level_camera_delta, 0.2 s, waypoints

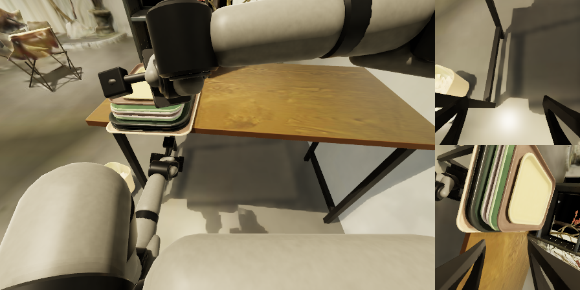R -121 201 381, -34 65 68, -24 -76 60, 50. L -220 629 521, -14 67 73, 98 19 1, 89. Base. Camera 375, 0 71 70, 100 -1 0

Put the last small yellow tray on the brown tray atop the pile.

done
